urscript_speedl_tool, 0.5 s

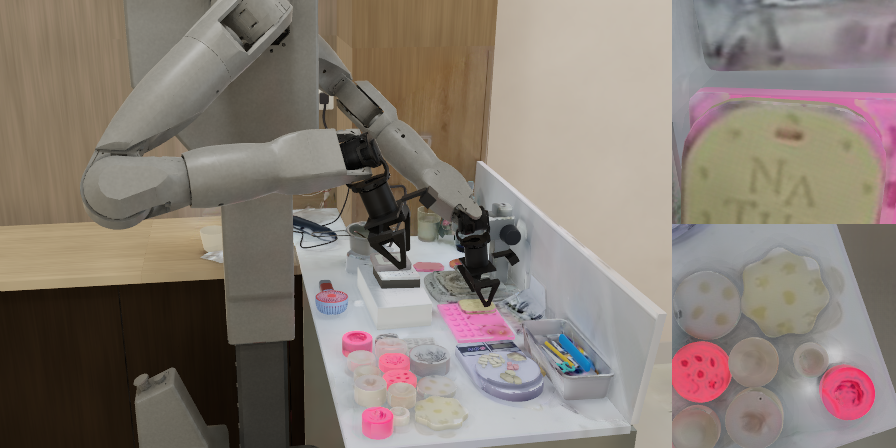R 126 571 1399, 41 91 -8, -19 0 -98, 89. L 369 871 1855, 15 99 3, 16 0 -99, 89. Base. Camera 918, 0 34 94, 100 0 0

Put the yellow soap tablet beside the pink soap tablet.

speedl(in_tool([0.000, 0.000, 0.000, 0.00, 0.00, 0.00]), a=5) # right
rq_move(3) # right
speedl(in_tool([0.000, 0.003, 0.032, -0.01, 0.00, 0.00]), a=5) # left
rq_move(0) # left
set_base([0.000, 0.000, 0.000])
